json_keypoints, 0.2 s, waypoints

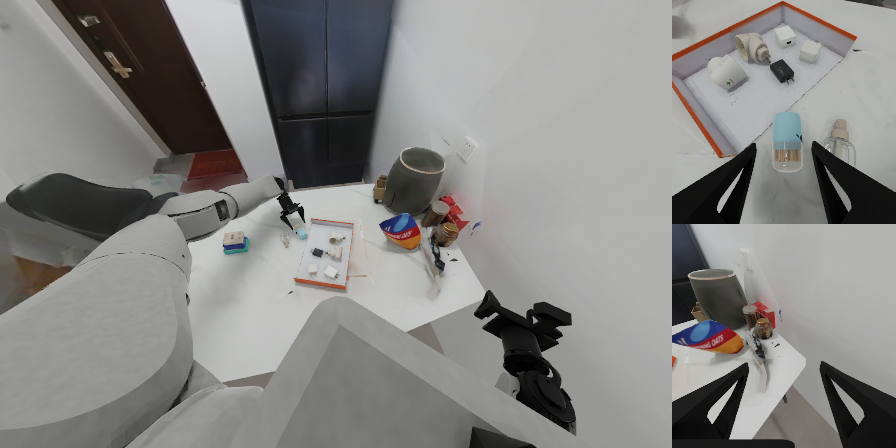R 443 -245 314, 94 -1 -34, 0 -100 2, 89. L 486 500 61, -27 -68 -68, -92 39 -1, 65. Base. Head 31 55. Camera 121 80 811, 50 29 -81, 51 -86 2
{"right": {"points": [330.7, -244.4, 354.8, 443.5, -190.8, 312.6, 443.2, -300.0, 314.4]}, "left": {"points": [518.7, 580.6, 143.5, 446.7, 516.0, 60.8, 525.0, 483.1, 62.0]}, "base": [0.0, 0.0, 0.000], "head": [0.546, 0.952]}

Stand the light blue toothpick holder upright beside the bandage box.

{"right": {"points": [330.5, -244.4, 354.9, 443.3, -190.7, 312.7, 443.1, -299.9, 314.5]}, "left": {"points": [510.1, 574.5, 126.8, 434.6, 511.7, 45.5, 513.2, 477.2, 44.6]}, "head": [0.546, 0.953]}
